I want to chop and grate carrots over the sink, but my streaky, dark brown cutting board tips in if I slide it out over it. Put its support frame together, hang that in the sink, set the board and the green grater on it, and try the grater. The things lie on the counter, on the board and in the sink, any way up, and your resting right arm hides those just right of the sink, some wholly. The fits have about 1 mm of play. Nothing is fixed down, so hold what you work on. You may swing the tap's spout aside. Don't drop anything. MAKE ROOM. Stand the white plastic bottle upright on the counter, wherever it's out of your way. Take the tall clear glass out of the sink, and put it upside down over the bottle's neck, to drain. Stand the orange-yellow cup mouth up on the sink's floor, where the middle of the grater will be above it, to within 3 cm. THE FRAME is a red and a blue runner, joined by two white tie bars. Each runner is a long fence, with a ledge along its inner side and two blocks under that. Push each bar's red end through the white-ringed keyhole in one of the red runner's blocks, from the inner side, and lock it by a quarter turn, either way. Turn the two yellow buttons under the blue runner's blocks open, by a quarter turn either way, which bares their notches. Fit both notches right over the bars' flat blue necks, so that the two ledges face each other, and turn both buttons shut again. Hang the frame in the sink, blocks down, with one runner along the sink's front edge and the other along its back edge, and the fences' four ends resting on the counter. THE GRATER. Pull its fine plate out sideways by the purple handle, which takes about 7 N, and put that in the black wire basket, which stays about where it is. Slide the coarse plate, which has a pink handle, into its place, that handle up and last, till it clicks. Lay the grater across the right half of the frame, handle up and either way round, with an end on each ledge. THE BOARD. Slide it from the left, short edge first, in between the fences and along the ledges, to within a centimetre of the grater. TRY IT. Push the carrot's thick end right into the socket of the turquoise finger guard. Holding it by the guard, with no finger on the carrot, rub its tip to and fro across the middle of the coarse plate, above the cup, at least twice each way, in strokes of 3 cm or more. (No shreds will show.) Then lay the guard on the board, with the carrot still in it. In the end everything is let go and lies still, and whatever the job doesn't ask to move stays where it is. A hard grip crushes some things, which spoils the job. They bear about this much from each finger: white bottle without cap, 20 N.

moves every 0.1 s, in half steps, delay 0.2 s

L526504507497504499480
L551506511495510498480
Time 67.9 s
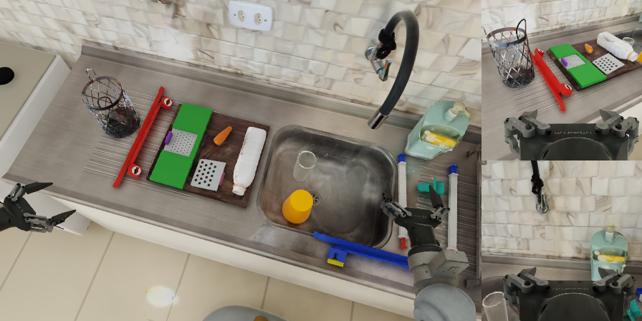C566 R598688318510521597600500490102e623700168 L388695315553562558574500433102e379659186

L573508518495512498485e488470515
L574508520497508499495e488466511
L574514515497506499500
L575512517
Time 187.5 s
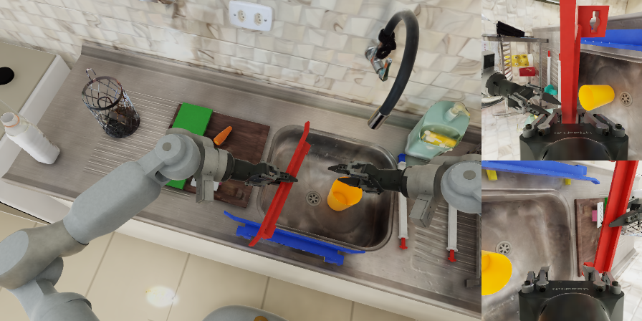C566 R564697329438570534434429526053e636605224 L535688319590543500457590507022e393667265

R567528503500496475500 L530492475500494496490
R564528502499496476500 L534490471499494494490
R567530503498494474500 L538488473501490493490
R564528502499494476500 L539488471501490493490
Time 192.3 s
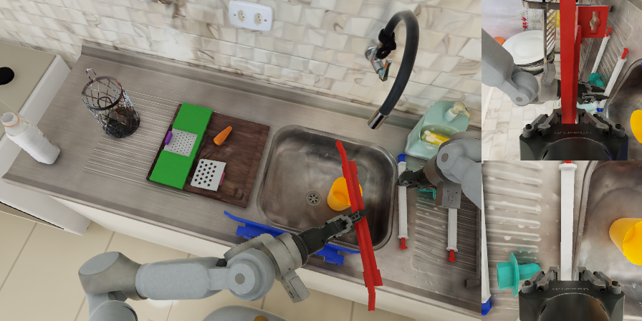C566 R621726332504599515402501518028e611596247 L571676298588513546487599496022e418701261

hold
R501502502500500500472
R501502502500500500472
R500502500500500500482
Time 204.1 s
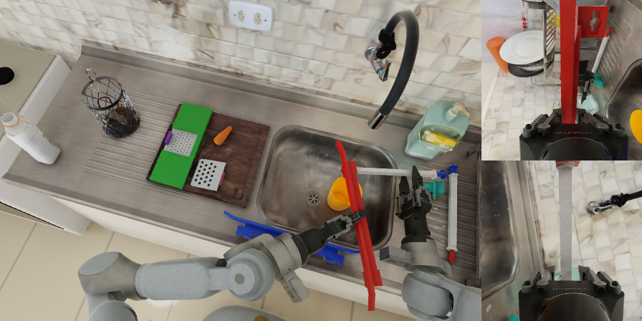C566 R610696327511509599518402507039e646622213 L570676298588513546487599496022e418701260

R516506458477484483500 L492504523
R527500474475482479500e483406455 L492504523e499508489
R529500482475482479500e472402472 L492504523501498502490e500510487
R527498488476480476500 L488502524502494504490
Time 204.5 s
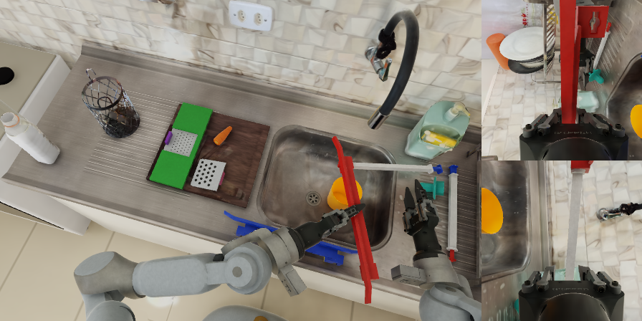C566 R612697317503520598508402520039e646613204 L569676302587513547487599496022e417700260

R530500489476482476500 L483496527505494504490
R531500490476482476500 L479494529505492504490
R529500491476482476500e468442483 L477494530505492504490
R532502492475482475500e473454483 L480494526505492504490
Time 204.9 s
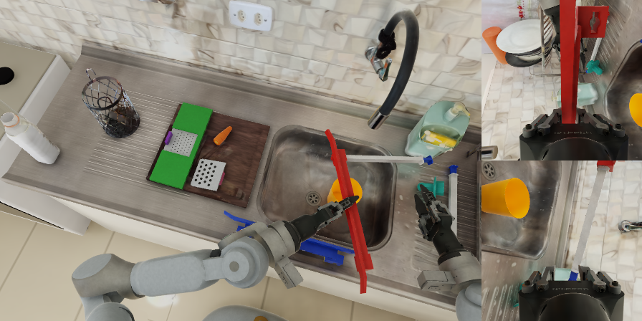C566 R616698315494536593492407535039e640597200 L566677306586514550485599497022e416701259

R532502492478482475500 L479492529505492504490e503504496
R532502492478480475500 L480492526505492504490e506508494
R531506490476482476500 L483494523505490504490
R532504492476482476500e482478496 L483494520505490504490
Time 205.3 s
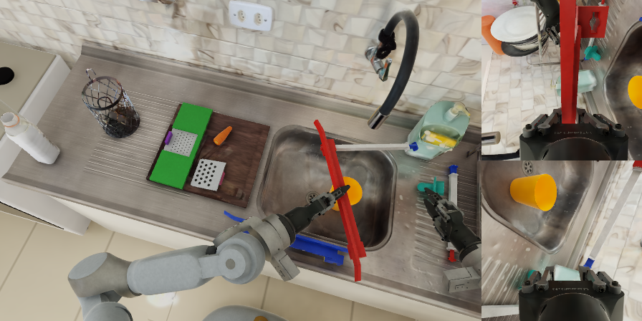C566 R621699313489553584471417548039e634586198 L562676312582515555482598499022e415699259

R529506491476482476500e493490490 L485492519505492504490
R528504494479482477500 L485494519504492507490
R526506493479480477500 L483494520504490507490e514512497
R528508492476480476500e490492512 L485494519505490504490e518518491
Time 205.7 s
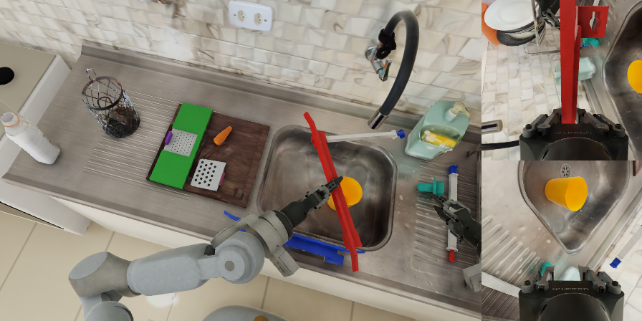C566 R626701310488570571451434557039e629580199 L558675317577516561479598501022e415699260

R528514490476482476500e500502509 L488496515504492503490
R526512493477482478500 L486496516503492505490
R527516490476480476500 L485494519503490505490
R528514492476480476500e494504528 L489492517505490504490e527520495
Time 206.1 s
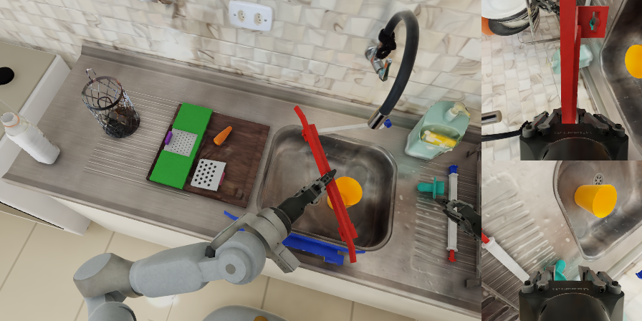C566 R631703308491582556433453558039e626578202 L554674321572517567474597503022e417701260

R528518490474480477500e503512523 L490496515503492505490e530526489
R526518493478480480500 L491498514500492504490
R528520492477480478500 L490496515502490504490
R529522487476480476500 L493496513502490504490
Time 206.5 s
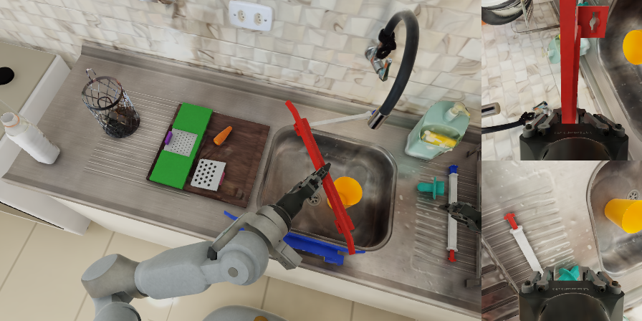C566 R637706306499592539419476554039e623578208 L551673325566518572470595503022e421703259

R530522489477478478500e490510541 L494500510502492504490e530520493
R517514493485488488500e505514518 L498498505e526524484
R512512498488492490500 L497504504499496503490
R515512494487488489500 L495500507500494504490
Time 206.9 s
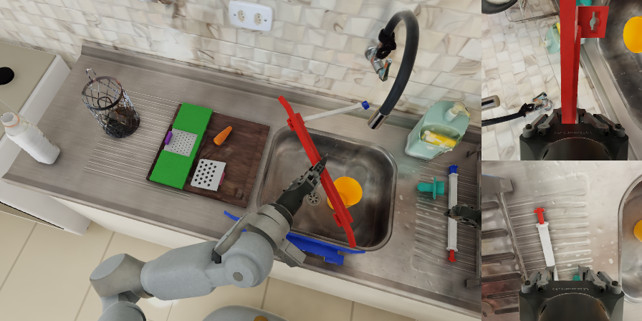C566 R642710304510597523409499542039e619578218 L549672328560518577467594503022e425705260

R517514493486486487500 L499498507
R510510497491492491500 L502500504500498500490e519516488
R504508500493494495500 Le520518483
R507508496493494495500 L502504499
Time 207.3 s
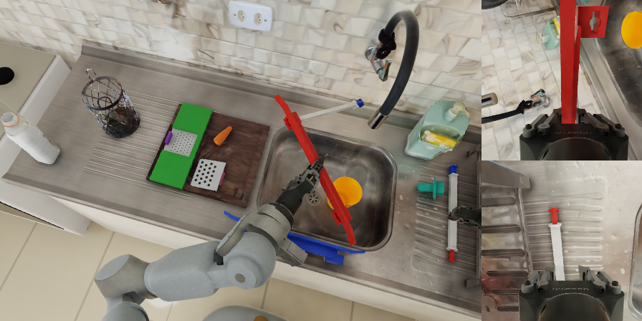C566 R645712303515598516407509535039e618580222 L547672329558519579465594503022e427707259

R508508498494494494500
R505508497494494494500
R507508496492492493500
R507508496493494495500 Le511510490
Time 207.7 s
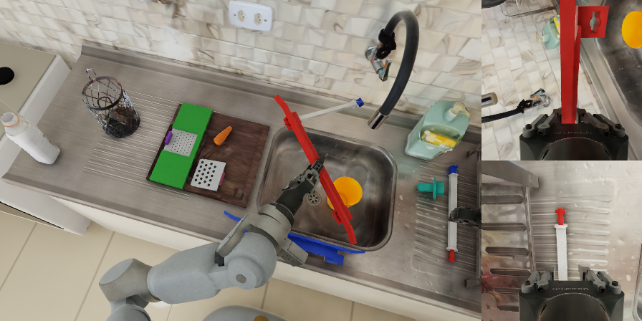C566 R647714302519597512406514531039e617580225 L548672329557519580465594503022e429709257

R503504501 Le509510491
hold
hold
hold
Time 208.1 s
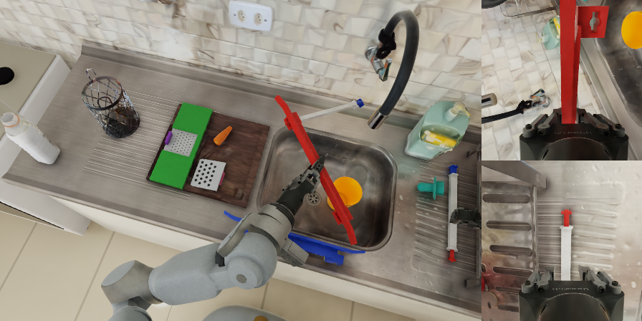C566 R648715301522597509406519527039e616581227 L548672329557519580465594502022e430710256

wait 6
R504518500500498500489
R508532503499498498489
R509536500500498500492
R507520501
